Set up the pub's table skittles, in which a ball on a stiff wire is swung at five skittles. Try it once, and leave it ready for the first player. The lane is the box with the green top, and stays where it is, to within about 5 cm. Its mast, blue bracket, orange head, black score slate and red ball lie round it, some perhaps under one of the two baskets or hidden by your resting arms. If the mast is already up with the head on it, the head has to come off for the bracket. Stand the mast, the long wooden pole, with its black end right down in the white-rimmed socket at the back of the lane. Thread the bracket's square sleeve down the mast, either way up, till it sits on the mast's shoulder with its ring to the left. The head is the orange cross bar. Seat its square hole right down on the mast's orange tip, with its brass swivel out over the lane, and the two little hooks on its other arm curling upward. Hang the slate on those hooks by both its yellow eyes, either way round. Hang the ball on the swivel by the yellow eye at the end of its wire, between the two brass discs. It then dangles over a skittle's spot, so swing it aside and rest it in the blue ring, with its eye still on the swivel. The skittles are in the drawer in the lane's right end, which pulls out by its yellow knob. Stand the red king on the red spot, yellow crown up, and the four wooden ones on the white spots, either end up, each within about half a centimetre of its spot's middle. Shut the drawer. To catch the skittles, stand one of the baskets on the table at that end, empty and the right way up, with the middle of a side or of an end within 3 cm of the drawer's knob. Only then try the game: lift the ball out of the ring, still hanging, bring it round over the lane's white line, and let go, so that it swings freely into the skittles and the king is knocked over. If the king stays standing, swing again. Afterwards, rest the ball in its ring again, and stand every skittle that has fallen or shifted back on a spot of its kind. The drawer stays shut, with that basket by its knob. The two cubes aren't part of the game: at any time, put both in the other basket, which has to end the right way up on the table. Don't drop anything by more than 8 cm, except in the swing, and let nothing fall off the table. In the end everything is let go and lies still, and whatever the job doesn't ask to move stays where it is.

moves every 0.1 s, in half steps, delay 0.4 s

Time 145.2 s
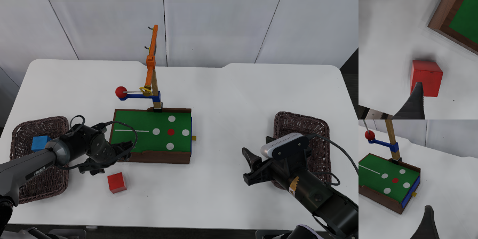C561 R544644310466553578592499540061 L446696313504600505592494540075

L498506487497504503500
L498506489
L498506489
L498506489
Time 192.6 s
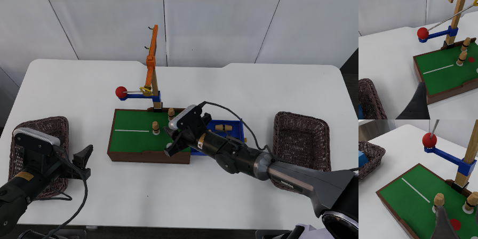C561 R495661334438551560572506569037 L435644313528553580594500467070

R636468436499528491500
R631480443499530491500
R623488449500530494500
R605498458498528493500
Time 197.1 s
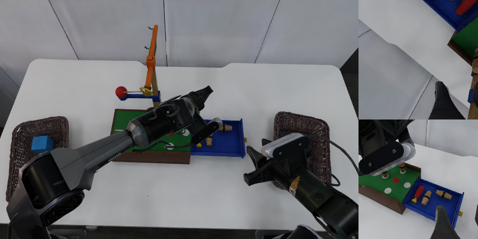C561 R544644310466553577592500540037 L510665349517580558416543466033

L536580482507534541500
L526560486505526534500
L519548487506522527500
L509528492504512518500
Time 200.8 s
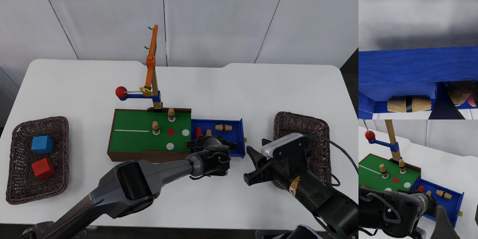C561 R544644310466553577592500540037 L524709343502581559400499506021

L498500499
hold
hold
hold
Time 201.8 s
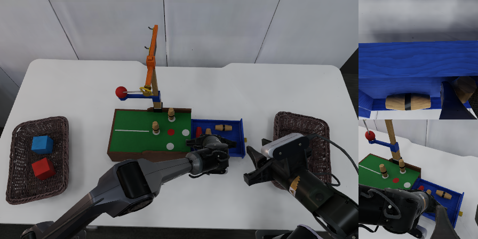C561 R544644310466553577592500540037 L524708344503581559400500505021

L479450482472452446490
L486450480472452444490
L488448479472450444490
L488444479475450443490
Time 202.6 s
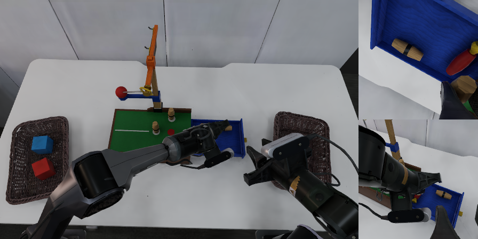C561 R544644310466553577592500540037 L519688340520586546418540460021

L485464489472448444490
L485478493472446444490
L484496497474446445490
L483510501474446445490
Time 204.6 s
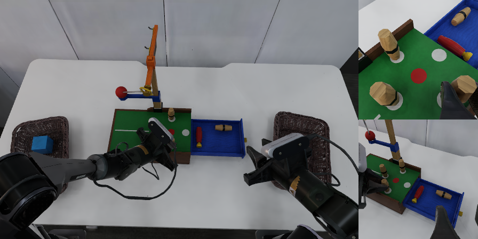C561 R544644310466553577592500540037 L491690333555562556569503428021

L502486507502498494490
L502486507504498495490
L503488505
L501492503
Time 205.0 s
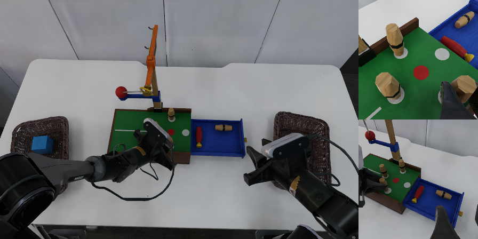C561 R544644310466553577592500540037 L491690333555561557571500430021

hold
hold
hold
hold
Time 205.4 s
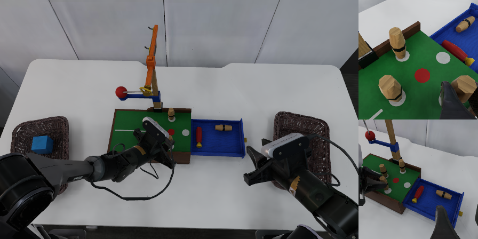C561 R544644310466553577592500540037 L491688334556559558572499431021

L502508501499500502490
L503514499
L504520499499502504490
L504524499
L504522499
L504518499
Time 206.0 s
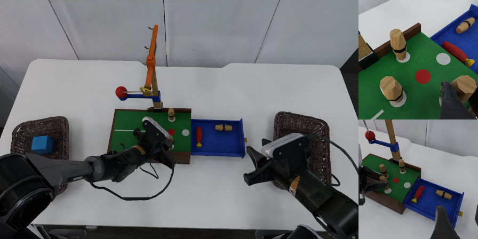C561 R544644310466553577592500540037 L491688334556559558572500431021

L504518499499502504490
L504518499
L504516499
L504512499
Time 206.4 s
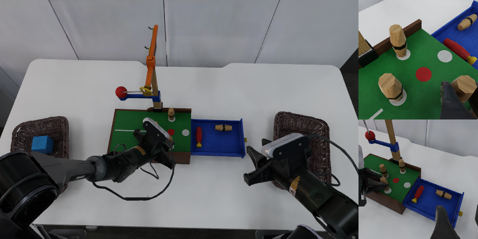C561 R544644310466553577592500540037 L491690335555560558572500431021

L506510500
L506508500
L504508499
L504508499500502500518
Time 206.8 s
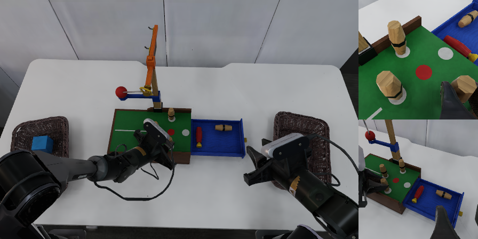C561 R544644310466553577592500540037 L490692334555560558572501431021

L506506500500502500518
L504502499500502500513
hold
hold
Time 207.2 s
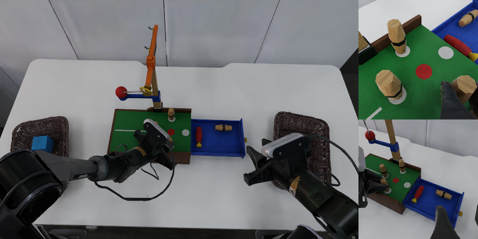C561 R544644310466553577592500540037 L490693334555561558572501431024

hold
hold
hold
hold
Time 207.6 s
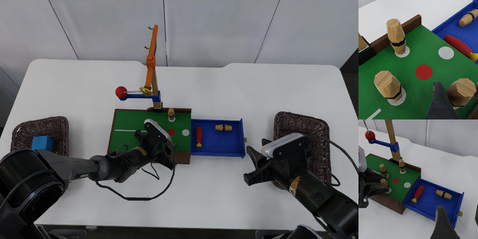C561 R544644310466553577592500540037 L491693335555560558572501430037

hold
R475504500496494505500 L492482491
R448508499493486508500 L485464482
R411512499488476517500 L472444476500498500500
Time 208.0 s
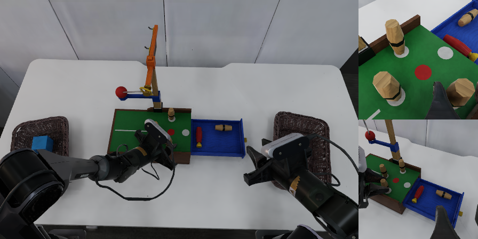C561 R544644310466553577592500540037 L491693335555560557571501430037

R387512502483470524500 L461434472
R364512509480470533500 L443424481499492502500
R354510518479474537500 L427418492500486500500
R357512540480486542500 L410416499500480500500
R367516556481498542500 L398418501500476500500
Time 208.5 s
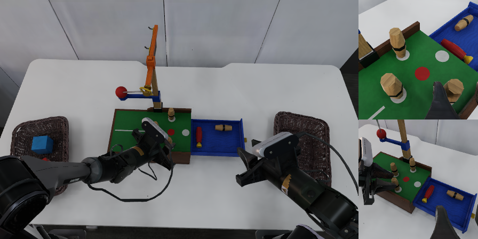C561 R533647310455555570587509549037 L489684332556560558571501430037

R395536578484518535500 L392422495500476500500
R419556595487532527500 L390426488500474500500
R454566592490538516496 L388432475501474498500
R483552568494534504500 L423460478498482499500
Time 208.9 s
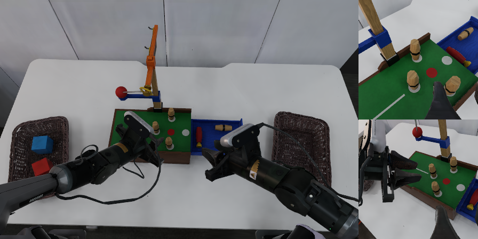C561 R511652314437554556577533554037 L477669331551558563577501436037

R504568569496540494500 L424464474498482499500
R522588565492544485500 L415462465500480500500
R538610563491548476500 L402454452500478500500
R552608547491546470500 L409462446500478500500
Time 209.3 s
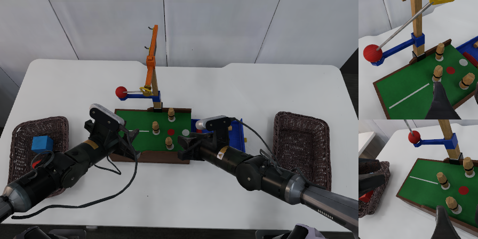C561 R501663325441553560580545539035 L463657330544556570584501446037

R557600536492542468500 L417472444500480500500
R556582521493534470500 L431486449498482499500
R551570513493528472500 L440496454497484501500
R542552506493522477500 L454500461496488501500
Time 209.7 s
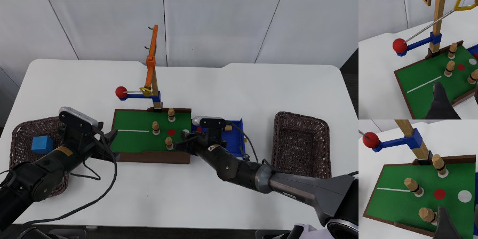C561 R507681335466563570592536513034 L448647323536554576590501457037

R535540503494518481500 L463502466498490499500
R520524503498510489500 L476504477498494499500
R508512503500504494500 L487506487
R499504502 L496508494
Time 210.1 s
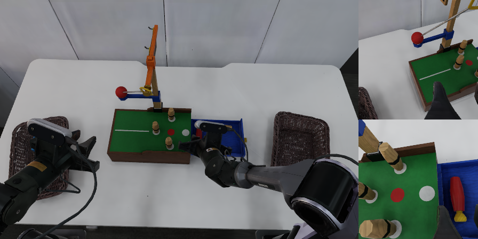C561 R516694337489570570598521495034 L438644316529553579594501465037

L497508495
L497506495
L497506495
L499506497
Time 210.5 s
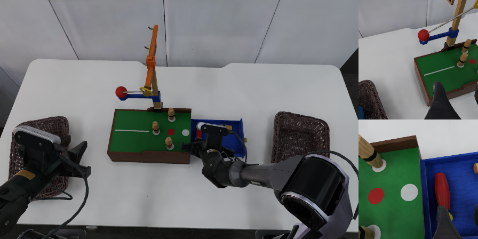C561 R519696337495571570598517490034 L435643314528553580594500467037

L499504497
hold
hold
hold
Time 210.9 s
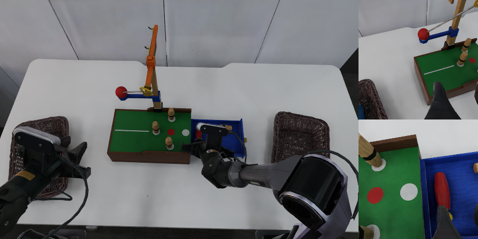C561 R519697337495571570598516490034 L435643313528553580594500467037

hold
R499512515
R499524527500498500500
R500534538500494500500
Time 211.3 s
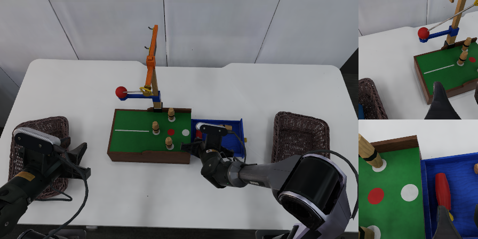C561 R518697337495571570598516490034 L435644313528553580594500467037

R497534539499494502500
R495532532499494502500
R495520520
R497518516
R497516516
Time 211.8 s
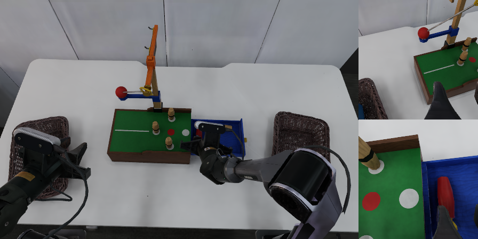C561 R518701342495571570599515493034 L435644313528553580594500467037

R499516516
R500514513
R500514513
R500514513
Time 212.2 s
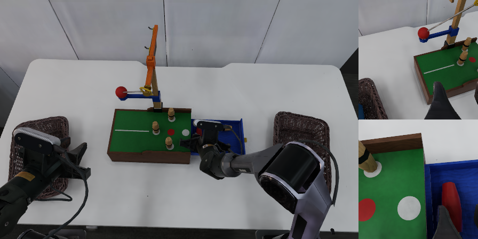C561 R517704345493570571599515494034 L435644313528553580594500467037

R500514513
R499512508
R501508504
R501506503
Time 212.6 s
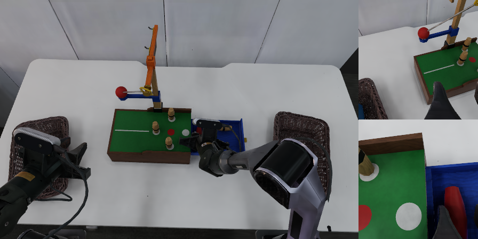C561 R517706348493570571599515494034 L435644313528553580594500467037

hold
hold
R502502501497498501466
R502502501497498501466
